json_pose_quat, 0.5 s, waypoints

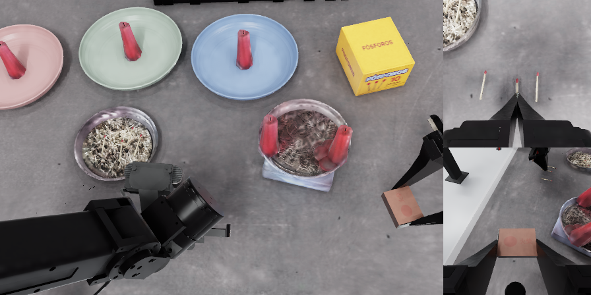R 210 -214 124, -21 73 -65, 96 27 0, 48. L 223 107 27, 48 -2 -88, -7 -100 -2, 1. Camera -6 -4 705, 46 6 -88, 1 -100 -6
{"right": {"position": [0.210, -0.214, 0.124], "rotation": [0.333, -0.548, -0.725, -0.251], "gripper": 0.048}, "left": {"position": [0.223, 0.107, 0.027], "rotation": [0.000, -0.968, 0.034, -0.247], "gripper": 0.001}}

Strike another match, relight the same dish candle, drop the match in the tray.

{"right": {"position": [0.213, -0.143, 0.125], "rotation": [0.344, -0.527, -0.737, -0.247], "gripper": 0.041}, "left": {"position": [0.196, 0.060, 0.084], "rotation": [-0.034, -0.955, 0.151, -0.251], "gripper": 0.000}}
